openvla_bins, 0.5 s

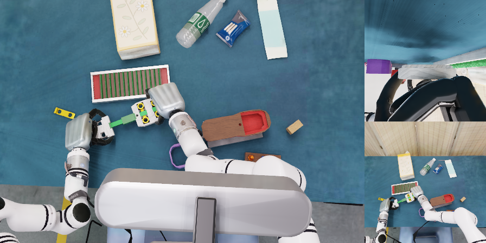R -87 -34 1097, -60 37 71, -35 -92 18, 73, tips -28 89 128, -40 147 140, -43 79 92, -54 79 74, -68 84 61. L -228 18 1088, 82 -22 53, -37 -91 19, 63, tips 35 82 128, 53 139 138, 49 78 87, 63 78 74, 72 83 55. Camera 1117, 0 -19 -98

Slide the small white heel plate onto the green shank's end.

128 128 128 128 128 128 129 128 128 128 128 128 128 128 128 128 128 128 128 128 128 128 143 122 129 128 126 126 108 128 128 128 128 128 128 128 128 128 128 128 128 128 128 128
